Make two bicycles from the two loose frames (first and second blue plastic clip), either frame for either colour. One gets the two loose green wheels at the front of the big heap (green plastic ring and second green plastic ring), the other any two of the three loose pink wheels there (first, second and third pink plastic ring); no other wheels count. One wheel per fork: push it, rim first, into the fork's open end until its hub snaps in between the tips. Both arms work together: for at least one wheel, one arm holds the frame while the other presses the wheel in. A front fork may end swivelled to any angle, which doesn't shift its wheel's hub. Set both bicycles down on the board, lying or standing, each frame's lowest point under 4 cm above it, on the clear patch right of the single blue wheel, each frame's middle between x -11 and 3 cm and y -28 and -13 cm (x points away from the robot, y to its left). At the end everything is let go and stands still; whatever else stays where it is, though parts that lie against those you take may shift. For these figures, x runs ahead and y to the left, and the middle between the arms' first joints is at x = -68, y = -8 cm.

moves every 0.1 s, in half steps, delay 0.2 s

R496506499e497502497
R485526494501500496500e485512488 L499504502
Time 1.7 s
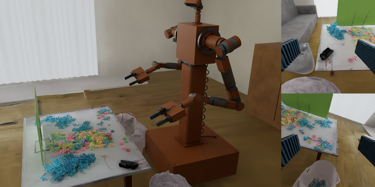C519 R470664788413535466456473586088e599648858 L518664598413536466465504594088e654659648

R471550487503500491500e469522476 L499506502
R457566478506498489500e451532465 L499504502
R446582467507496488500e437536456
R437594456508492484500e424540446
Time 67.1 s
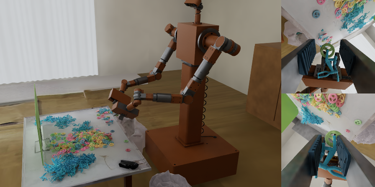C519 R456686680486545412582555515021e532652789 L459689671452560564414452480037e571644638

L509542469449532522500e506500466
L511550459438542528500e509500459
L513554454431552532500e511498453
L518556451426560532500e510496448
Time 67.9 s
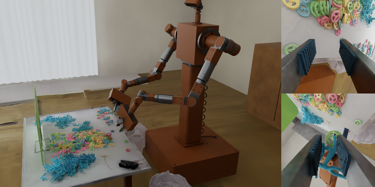C519 R456686680486545412582555515021e532652789 L463708657455583531459449576037e575643622

L532542478445564516500e512492462
L529536485455554511500e509494469
L522526491467542509500e509494476
L515516495482524504500e506498485
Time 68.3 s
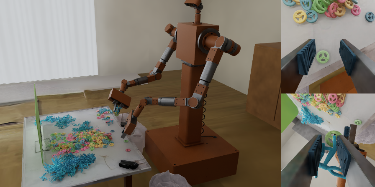C519 R456686680486545412582555515021e532652789 L469717651453587516510488599037e577641614

L508506496493508502500e502500494
hold
hold
hold
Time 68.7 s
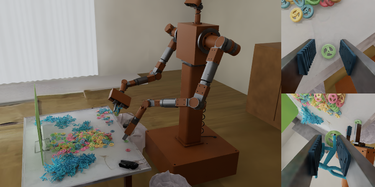C519 R456686680486545412582555515021e532652789 L472720650453587512525500597037e578641611

hold
L499506502
L499510502
L499512502
L501510503e515524533
L501508503e518528537
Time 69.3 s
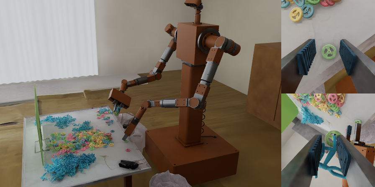C519 R456686680486545412582555515021e532652789 L472721650452587512525500597037e579642613

L504512508
L500510504
L500508500
L499508502
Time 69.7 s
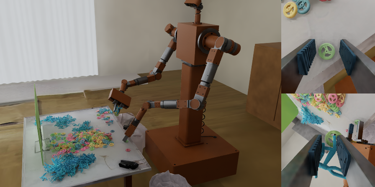C519 R456686680486545412582555515021e532652789 L472724651453587512525500597037e581645617

L499510502e506510519
L500506500e508512520
L503508503
L501508503
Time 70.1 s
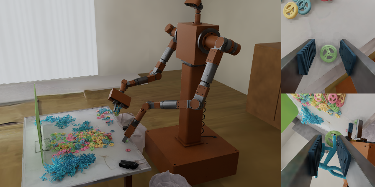C519 R456686680486545412582555515021e532652789 L472725651452587512525500597037e581646619

L500508500
L500504500
hold
hold
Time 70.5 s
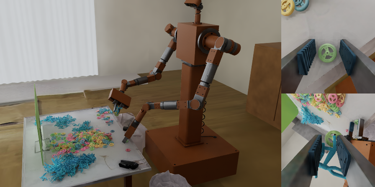C519 R456686680486545412582555515021e532652789 L472726651452587512525501597037e581646620

hold
L500502500500500500463
L500502500500500500463
L502500501501500498472
L500500500501500498472
